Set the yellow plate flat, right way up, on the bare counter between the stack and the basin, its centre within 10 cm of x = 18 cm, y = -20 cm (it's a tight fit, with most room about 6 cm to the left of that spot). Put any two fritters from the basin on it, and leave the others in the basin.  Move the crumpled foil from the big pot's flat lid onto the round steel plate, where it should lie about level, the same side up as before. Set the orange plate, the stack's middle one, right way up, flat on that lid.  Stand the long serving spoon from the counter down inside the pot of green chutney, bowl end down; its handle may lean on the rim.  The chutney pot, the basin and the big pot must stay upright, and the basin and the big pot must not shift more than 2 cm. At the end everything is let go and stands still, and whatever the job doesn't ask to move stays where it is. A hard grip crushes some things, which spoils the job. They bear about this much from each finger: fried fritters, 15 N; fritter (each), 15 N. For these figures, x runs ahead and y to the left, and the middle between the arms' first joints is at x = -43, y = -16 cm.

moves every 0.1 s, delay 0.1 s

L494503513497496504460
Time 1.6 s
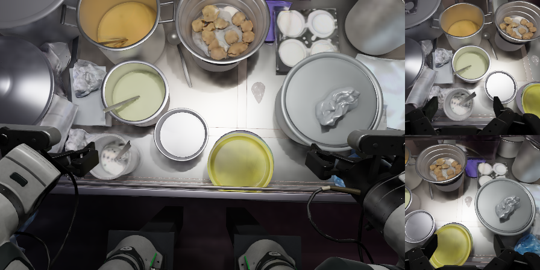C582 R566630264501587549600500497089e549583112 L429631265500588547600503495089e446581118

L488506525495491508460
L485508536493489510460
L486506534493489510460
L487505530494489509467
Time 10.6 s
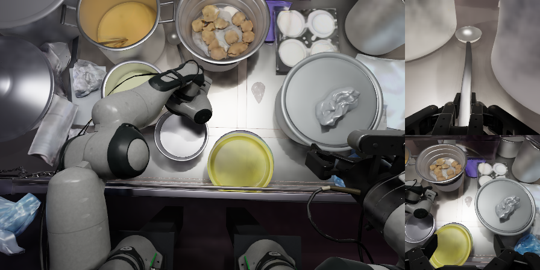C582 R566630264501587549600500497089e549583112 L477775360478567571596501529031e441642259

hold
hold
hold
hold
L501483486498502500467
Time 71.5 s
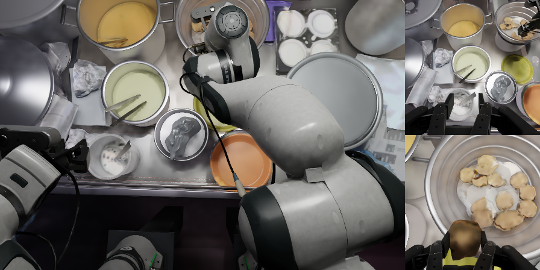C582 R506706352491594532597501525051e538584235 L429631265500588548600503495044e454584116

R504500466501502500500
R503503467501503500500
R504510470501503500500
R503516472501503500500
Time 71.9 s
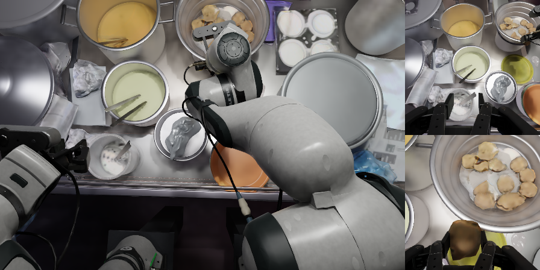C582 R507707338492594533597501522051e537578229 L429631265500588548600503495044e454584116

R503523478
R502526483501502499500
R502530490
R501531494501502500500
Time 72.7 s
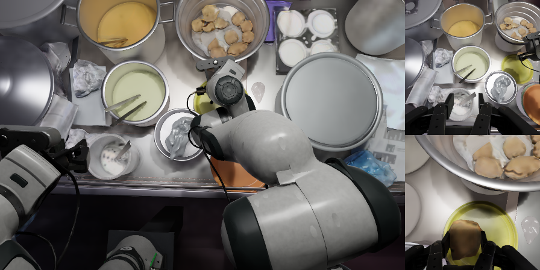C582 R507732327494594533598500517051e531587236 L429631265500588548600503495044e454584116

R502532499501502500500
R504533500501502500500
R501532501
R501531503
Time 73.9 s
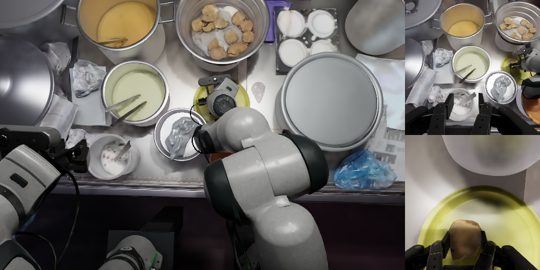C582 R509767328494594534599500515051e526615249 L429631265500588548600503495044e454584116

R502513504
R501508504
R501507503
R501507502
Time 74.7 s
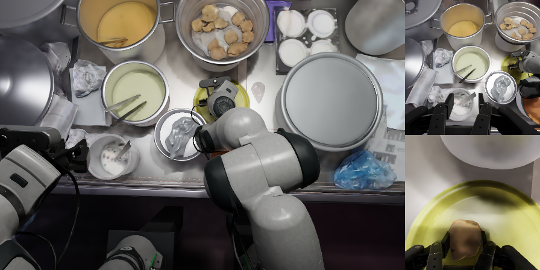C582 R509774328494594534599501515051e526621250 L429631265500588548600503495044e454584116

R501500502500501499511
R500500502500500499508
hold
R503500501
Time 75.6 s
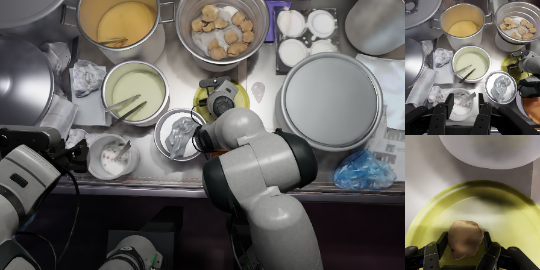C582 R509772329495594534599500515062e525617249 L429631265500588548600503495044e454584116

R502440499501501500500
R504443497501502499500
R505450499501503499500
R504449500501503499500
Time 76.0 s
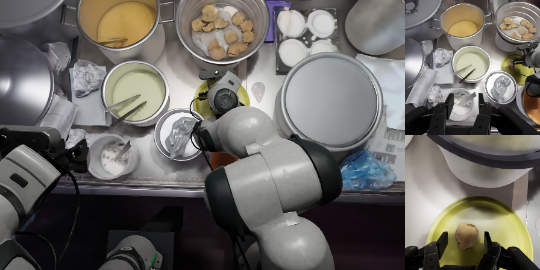C582 R510748330496593536599499512062e526600243 L429631265500588548600503495044e454584116

R506446505501503499500
R508448506
R509451511500502499500
R510451514
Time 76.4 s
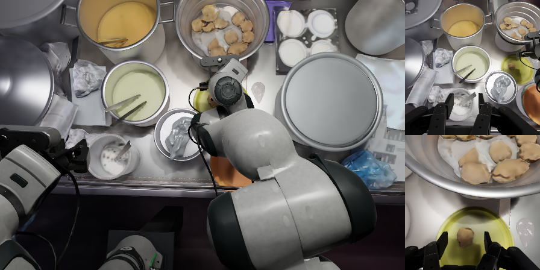C582 R512726334498592538600498509062e528586234 L429631265500588548600503495044e454584116

R512454520499502499500
R512457525
R511473529499502499500
R510487529
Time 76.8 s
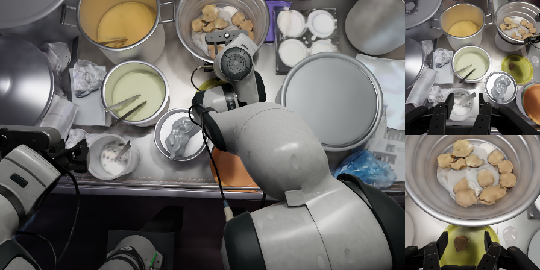C582 R517708344500593537600497506062e532581231 L429631265500588548600503495044e454584116

R507504529499501500500
R507509531
R507513530499501501500
R506514529
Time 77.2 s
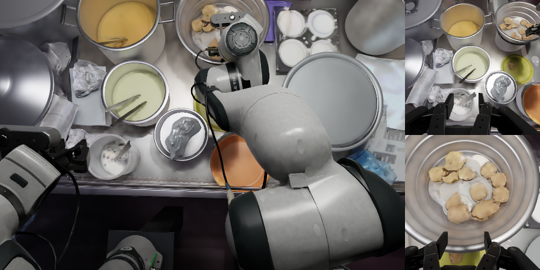C582 R521711356501593537600497504062e534587237 L429631265500588548600503495044e454584116

R505516528499501500500
R505517528
R505518527499501501500
R506519526499502502500
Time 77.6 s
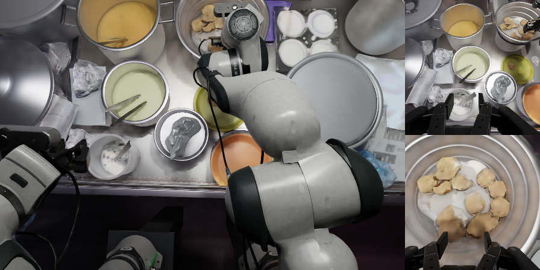C582 R523718367501593536600498503062e535598244 L429631265500588548600503495044e454584116

R506518523
R503516520
R500513515
R501506509
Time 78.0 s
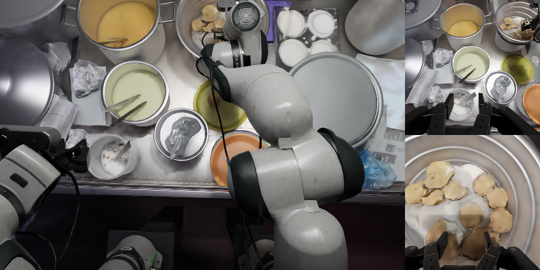C582 R525725375501594535600499502062e536609249 L429631265500588548600503495044e454584116

R502504507499501501500
R502505507
R502507508
R502507507
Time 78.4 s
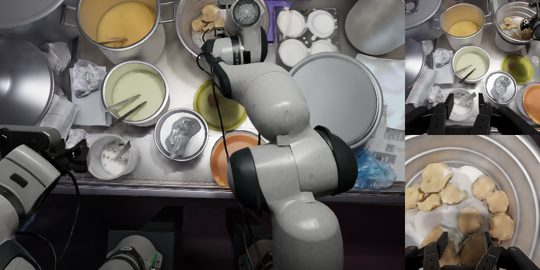C582 R526728378500594535600499501062e537613251 L429631265500588548600503495044e454584116

R501504505
R501504506
R501505506
R501505505
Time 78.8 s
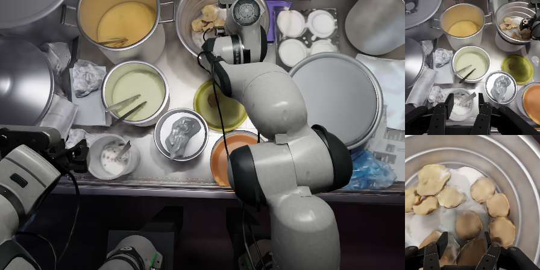C582 R526730380500594535600499501062e537617252 L429631265500588548600503495044e454584116

R500501503
R500499501
hold
hold
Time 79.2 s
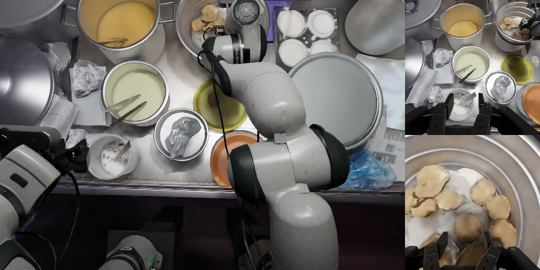C582 R526730381500594535600499501062e537619253 L429631265500588548600503495044e454584116

hold
R501502502500502501500
R501504504500504501500
R500505505500503500500
R500505505500503499500
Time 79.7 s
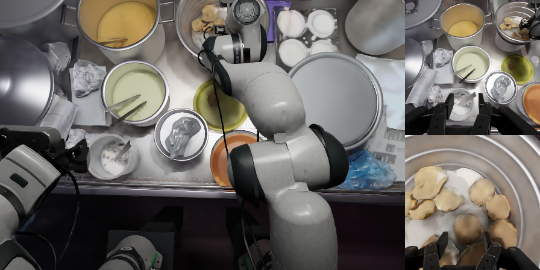C582 R526732382500594534600501497062e537621253 L429631265500588548600503495044e454584116

R500504506500504499500
R500503505500503499500
R500504505500503500500
R501505504500504500500
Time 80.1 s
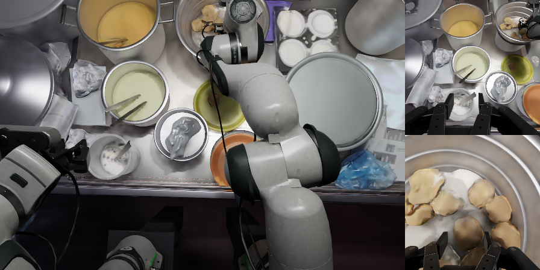C582 R526733384502594534600500493062e536625254 L429631265500588548600503495044e454584116

R501505504500503500500
R500505503
R500505502
R501505501
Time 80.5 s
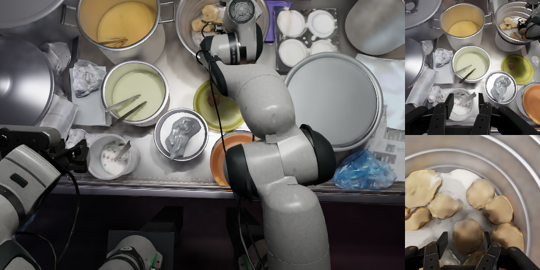C582 R526736385503594534600501490062e536629254 L429631265500588548600503495044e454584116

R501506501
R501506501
R501505501
R500505501
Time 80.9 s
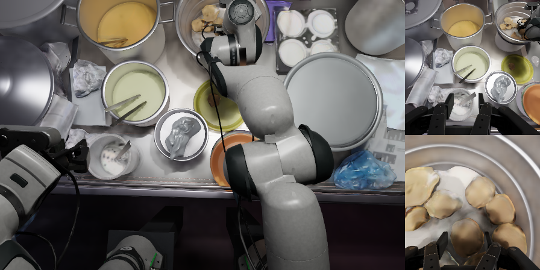C582 R526738385503594534600500490062e536631254 L429631265500588548600503495044e454584116

R500505501
R500505501
R500505501
R500503502
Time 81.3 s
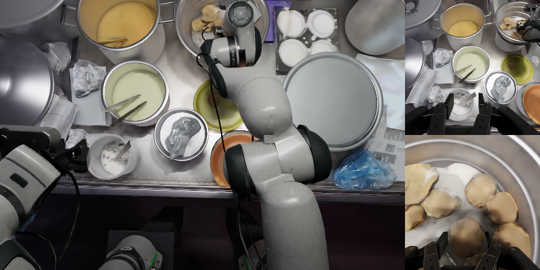C582 R526740384503594534600500490062e536632254 L429631265500588548600503495044e454584116

R501503502
R501504501
R501506500
R500500500
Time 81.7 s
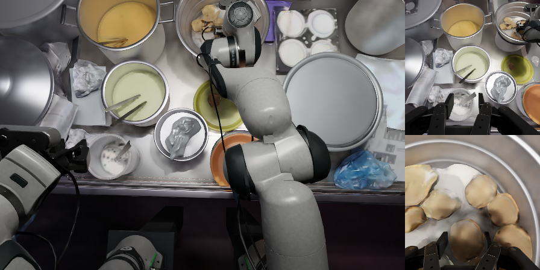C582 R526741385503594535600501490062e536634254 L429631265500588548600503495044e454584116

hold
hold
hold
R500498500
R500496500
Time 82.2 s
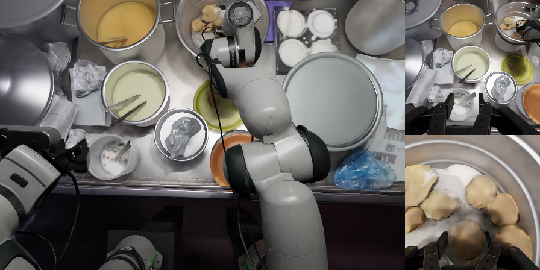C582 R526741385503594534600501490062e536633254 L429631265500588548600503495044e454584116

R500496500500500500490
R500498499500500500490
R500500499500500500493
hold
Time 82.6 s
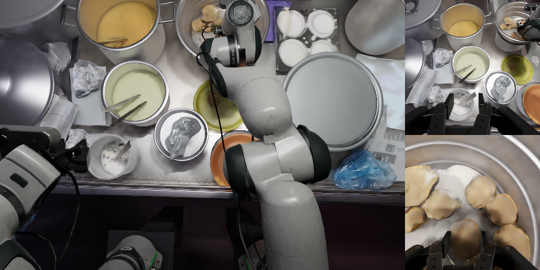C582 R526740385503594534599501490052e536633254 L429631265500588548600503495044e454584116

hold
hold
R500499501501500500506
R500499501501500500506
R500500500
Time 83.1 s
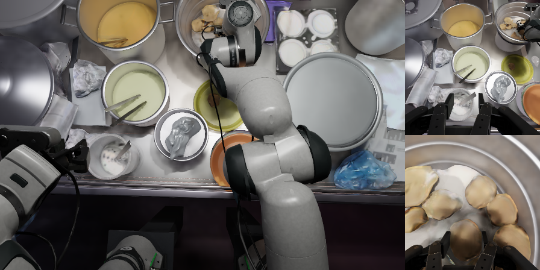C582 R526739385503594535600501490058e536632254 L429631265500588548600503495044e454584116

R500500499
R500500500500500500494
R500500500500500500494
hold
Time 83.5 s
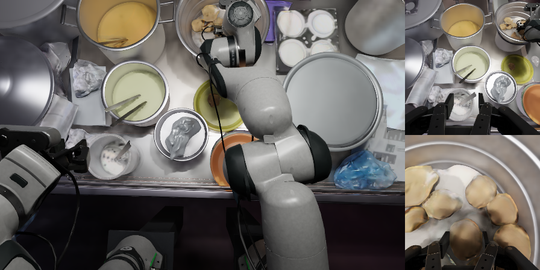C582 R526739385503594535600501490052e536632254 L429631265500588548600503495044e454584116

hold
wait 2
R500500500500500500506
R500500500500500500506
hold
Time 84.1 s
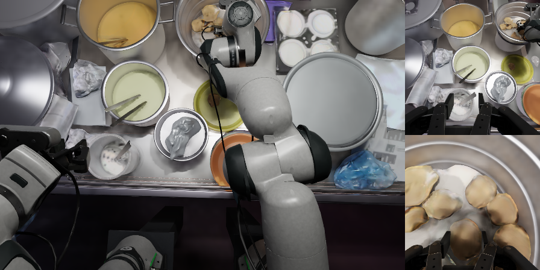C582 R526740385503594535600501490058e536632254 L429631265500588548600503495044e454584116

R500500501
R500500501500500500494
R500500500500500500494
R500500500500500500495
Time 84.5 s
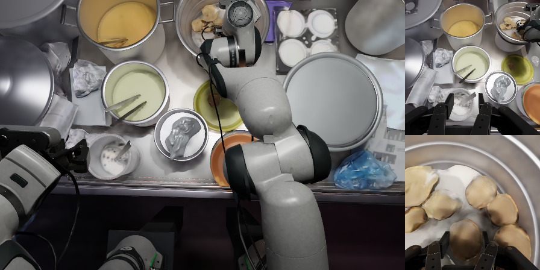C582 R526740385503594535600501490052e536633254 L429631265500588548600503495044e454584116

hold
R501500500
hold
R500499500500500500506
R500499500500500500506
R500500500
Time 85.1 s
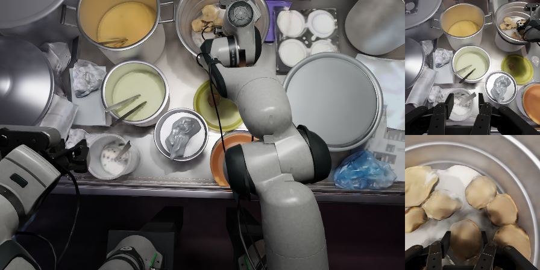C582 R526739385503594535599501490058e536632254 L429631265500588548600503495044e454584116

R500501499
R500500499500500500494
R500499500500500500494
hold
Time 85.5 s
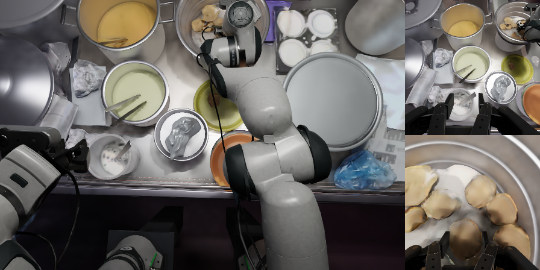C582 R526739385503594535599501490052e536632254 L429631265500588548600503495044e454584116

hold
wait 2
R500500501500500500506
R500500501500500500506
R500500500
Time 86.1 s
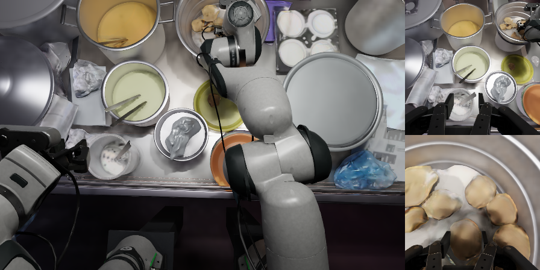C582 R526739385503594535599501490058e536632254 L429631265500588548600503495044e454584116

hold
R500500500500500500493
R500500500500500500493
R500500500500500500495
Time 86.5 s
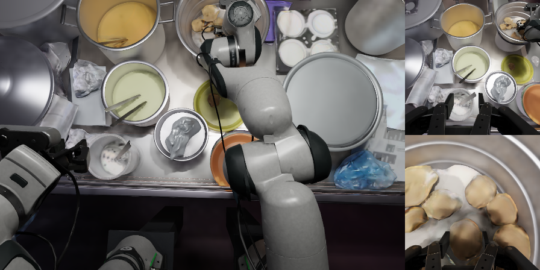C582 R526739385503594534599501490051e536632254 L429631265500588548600503495044e454584116

hold
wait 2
R500479498
R499457496
R498443490
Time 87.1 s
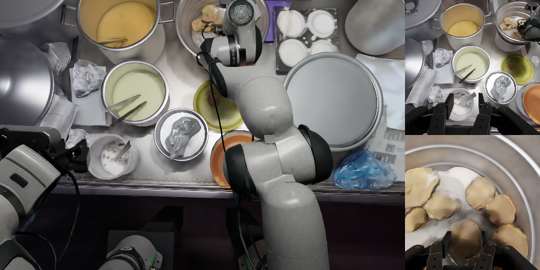C582 R526731385503594535599501490051e536626253 L429631265500588548600503495044e454584116

R498448485
R500476489
R501496496
R501506501
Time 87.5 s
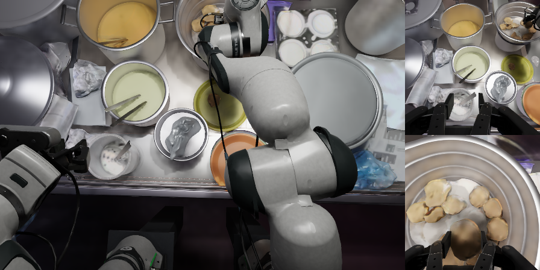C582 R525718381503594534599501490051e535611250 L429631265500588548600503495044e454584116

R500502502
R500497502
R501498500
hold
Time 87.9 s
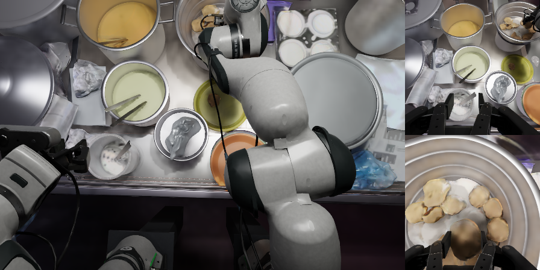C582 R525718381503594534600501490051e535610249 L429631265500588548600503495044e454584116

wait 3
R499488484
R499477468
R499474460
R500481464
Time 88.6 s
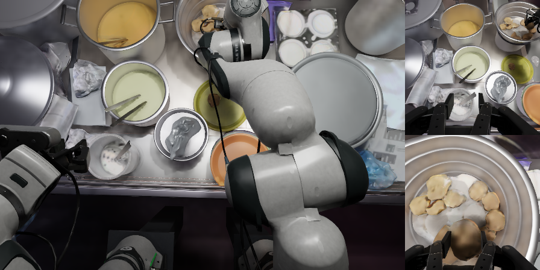C582 R525710371503594534600501490051e535600245 L429631265500588548600503495044e454584116

R501492469500498500500
R500492468500496500500
R500491466500496500500
R500493465500497500500
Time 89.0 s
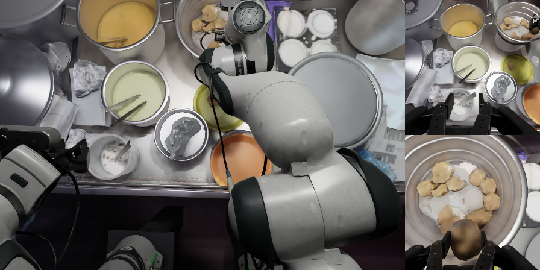C582 R525706359502594534600500494051e536587237 L429631265500588548600503495044e454584116

R500498465500496500500
R499499465500496500500
R500502466500496501500
R501506466501496501500
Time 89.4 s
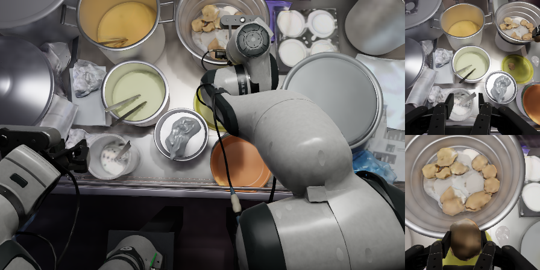C582 R525706344500594534600500499051e537579230 L429631265500588548600503495044e454584116

R501513469501496500500
R501517470500496500500
R500521475500497500500
R502523478500497500500
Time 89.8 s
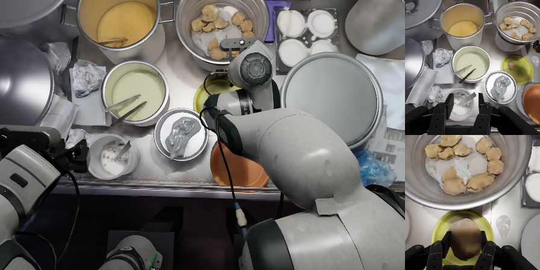C582 R525713332498594534600500504051e538576227 L429631265500588548600503495044e454584116

R502527482
R501529485500497500500
R501530487501497500500
R502530487501497501500
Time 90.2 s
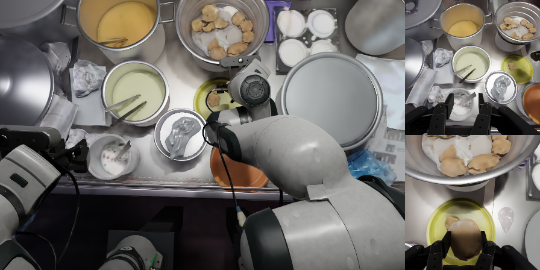C582 R526725324497594534600500508051e538580231 L429631265500588548600503495044e454584116

R501530487
R501530487500498500500
R501530488500497500500
R501530488500497500500
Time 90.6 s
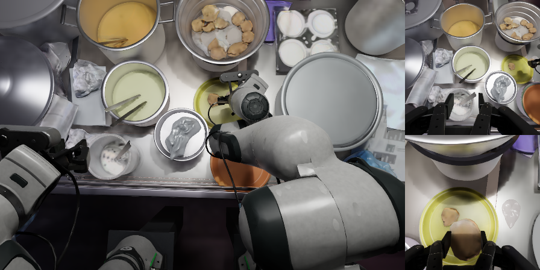C582 R526738318496594533599500512051e538587237 L429631265500588548600503495044e454584116

R501531491
R500532494500498500500
R498533499
R499534501
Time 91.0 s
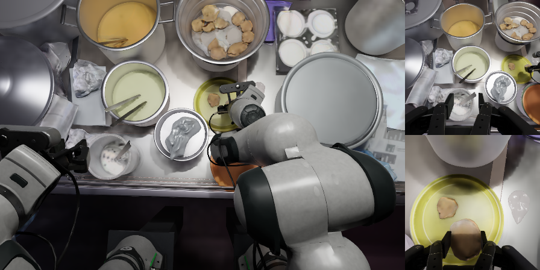C582 R527752314495594533599500514051e537597244 L429631265500588548600503495044e454584116

R499534503
R498531504
R498519504
R498514504
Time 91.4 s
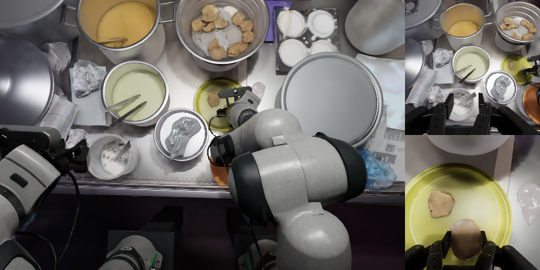C582 R526764315495594533599500515051e536608249 L429631265500588548600503495044e454584116

R499513503
R499517503
R499515502
R498509502
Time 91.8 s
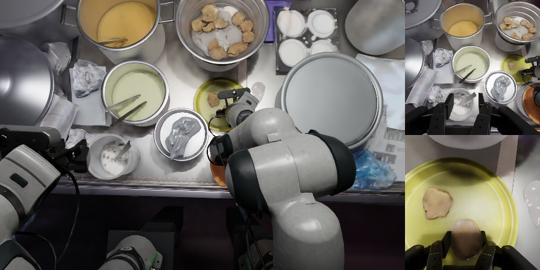C582 R526770315495594533599500515051e536612251 L429631265500588548600503495044e454584116

R499507502
R499507502
R500508501
R500508501
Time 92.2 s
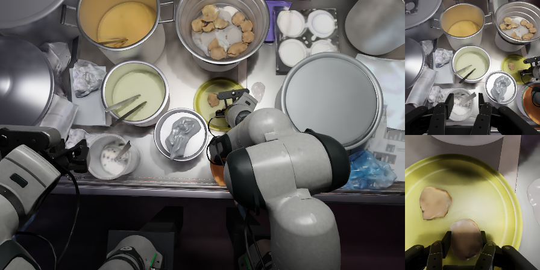C582 R526772316495594533599500515051e536615251 L429631265500588548600503495044e454584116

R500506501
R500503502501500500511
R500501502501500500511
R500500501500500500508
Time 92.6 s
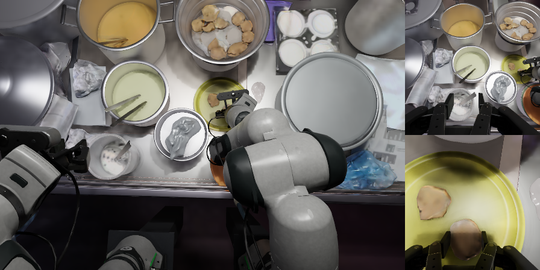C582 R526774316495594534599500515062e535617252 L429631265500588548600503495044e454584116

hold
hold
hold
R500478500
R500456499
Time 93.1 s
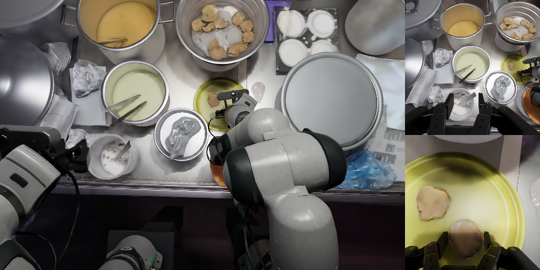C582 R526772316495594534599500515062e536613250 L429631265500588548600503495044e454584116

R505447493493496498460
R509457487487491497460
R512465489485489497464
R513465490485489497474
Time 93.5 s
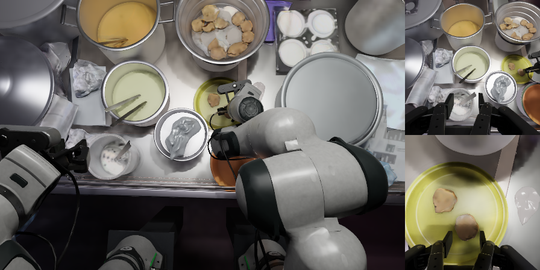C582 R529752313496598520597499525038e541595243 L429631265500588548600503495044e454584116

R510463487485490496485
R507462489485490496495
R510471489486490499500
R513481490486490501500
